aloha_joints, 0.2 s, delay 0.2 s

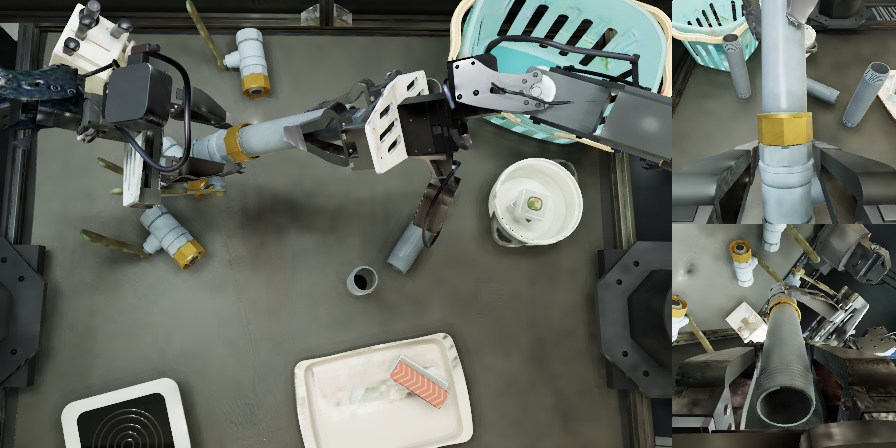R joints -29 1 19 60 27 158, 187 20 241, 1 86 -51, -62 41 67, 33. L joints 43 -10 41 -77 39 104, 183 97 182, -2 -85 -52, -100 2 1, 37. Camera 15 -5 734, 15 -2 -99, 1 -100 2
[0.753, -0.182, 0.722, -1.345, 0.678, 1.811, 0.56, -0.511, 0.016, 0.334, 1.039, 0.477, 2.765, 0.51]

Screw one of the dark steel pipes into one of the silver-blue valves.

[0.752, -0.188, 0.720, -1.331, 0.669, 1.799, 0.00, -0.511, 0.018, 0.336, 1.029, 0.480, 2.774, 0.00]
